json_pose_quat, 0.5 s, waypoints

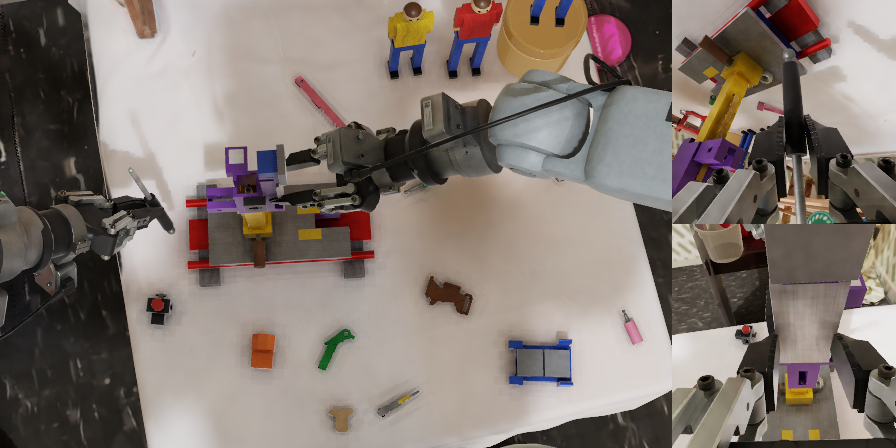R 438 10 223, 18 83 -53, 98 -21 0, 34. L 467 156 158, 23 -63 -74, 73 61 -29, 13. Camera 107 33 1359, 23 -6 -97, -25 -97 0
{"right": {"position": [0.438, 0.010, 0.223], "rotation": [0.305, -0.679, -0.550, -0.380], "gripper": 0.034}, "left": {"position": [0.467, 0.156, 0.158], "rotation": [0.241, 0.350, 0.865, -0.268], "gripper": 0.013}}

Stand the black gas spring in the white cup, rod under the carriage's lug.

{"right": {"position": [0.437, 0.010, 0.222], "rotation": [0.305, -0.679, -0.550, -0.379], "gripper": 0.000}, "left": {"position": [0.488, 0.120, 0.152], "rotation": [0.246, 0.574, 0.745, -0.234], "gripper": 0.000}}
